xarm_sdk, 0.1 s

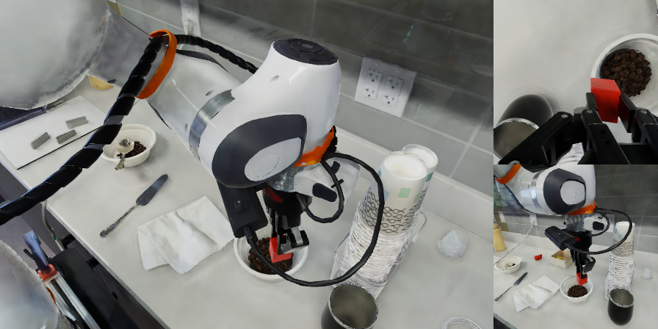R 370 -135 177, 0 1 -100, 50 87 0, 28. Camera 76 -346 695, 51 51 -69, 70 -71 0
arm.set_servo_cartesian([370.3, -135.3, 176.6, 179.8, -0.4, 150.3])
arm.set_gripper_position(266)

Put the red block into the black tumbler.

arm.set_servo_cartesian([371.0, -186.7, 189.5, 179.9, 0.1, 156.6])
arm.set_gripper_position(0)
